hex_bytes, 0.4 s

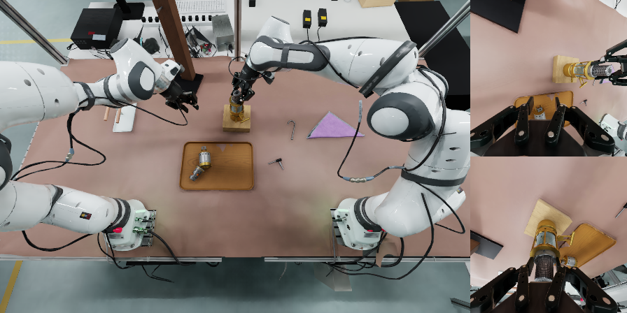R -5 730 570, -43 87 -24, 48 0 -88, 52. L -205 711 498, 40 91 0, 91 -40 1, 52. Camera 935, -1 94 35, 100 1 0

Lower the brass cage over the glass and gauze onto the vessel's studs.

8417FA8768628048C1DE180080080080080080068E
